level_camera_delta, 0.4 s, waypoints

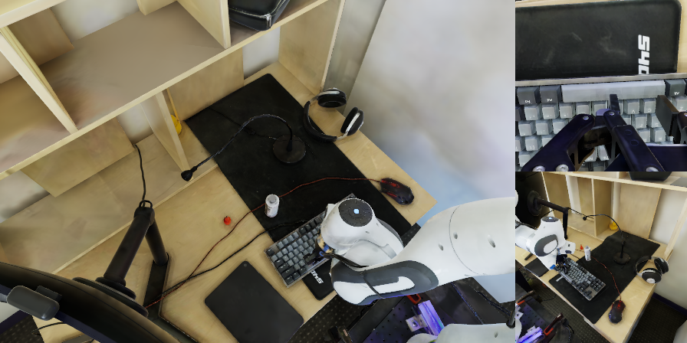R 189 1033 246, -6 100 -4, -85 -7 -51, 41. Camera 1101, 1 89 46, 100 -1 0

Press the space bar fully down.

R528424491504497493547
